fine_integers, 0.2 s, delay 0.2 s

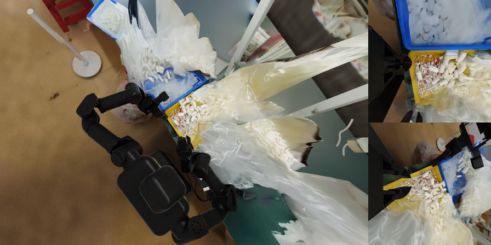R 280 127 102, 39 53 -75, 85 -53 6, 26. L 279 317 39, 20 -44 -87, -12 -90 43, 0. Camera 212 46 1458, 10 12 -99, 77 -64 0
28043,12670,10204,-23469,-13366,-9246,2642,27935,31750,3933,26677,-996,3145,0

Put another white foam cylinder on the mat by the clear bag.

36482,20075,8405,-25828,-10901,-10396,2690,27925,31773,3932,26691,-991,3134,0
